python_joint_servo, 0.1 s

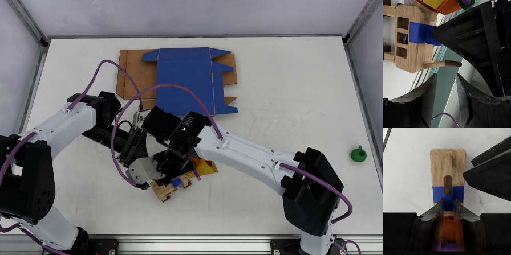R joints 56 113 94 -59 -25 -64, 189 57 104, -25 38 -89, 84 54 0, 12. L joints -12 103 65 -69 64 25, 193 115 134, -32 -85 -42, -24 -36 90, 28. Camera -25 -3 869, 42 1 -91, 0 -100 -1
right.servo_j([0.980, 1.975, 1.639, -1.033, -0.433, -1.112])
right.gripper.move(0.012)
left.servo_j([-0.217, 1.789, 1.129, -1.205, 1.112, 0.435])
left.gripper.move(0.028)

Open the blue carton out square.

right.servo_j([0.980, 1.964, 1.705, -1.103, -0.434, -1.107])
right.gripper.move(0.000)
left.servo_j([-0.128, 1.877, 1.226, -1.432, 1.056, 0.671])
